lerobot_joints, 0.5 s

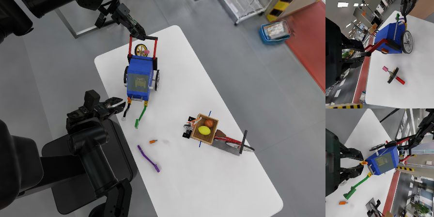R joints -49 -17 92 -112 -81 18 -80, 359 126 125, 71 25 -66, 41 -91 9, 19. L joints -52 55 -36 -63 -128 -51 52, 586 356 216, 46 -67 -59, 48 74 -47, 16. Camera 449 -166 899, 10 22 -97, 91 -42 0
{"right_j1.pos": -48.6, "right_j2.pos": -17.0, "right_j3.pos": 92.1, "right_j4.pos": -112.5, "right_j5.pos": -81.4, "right_j6.pos": 17.9, "right_j7.pos": -80.0, "right_grip.pos": 20, "left_j1.pos": -52.3, "left_j2.pos": 54.8, "left_j3.pos": -36.1, "left_j4.pos": -63.5, "left_j5.pos": -128.5, "left_j6.pos": -50.8, "left_j7.pos": 52.2, "left_grip.pos": 17}

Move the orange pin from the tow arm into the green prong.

{"right_j1.pos": -45.9, "right_j2.pos": -14.6, "right_j3.pos": 91.3, "right_j4.pos": -108.4, "right_j5.pos": -77.3, "right_j6.pos": 18.8, "right_j7.pos": -79.8, "right_grip.pos": 22, "left_j1.pos": -52.3, "left_j2.pos": 54.8, "left_j3.pos": -36.1, "left_j4.pos": -63.5, "left_j5.pos": -128.5, "left_j6.pos": -50.8, "left_j7.pos": 52.2, "left_grip.pos": 0}
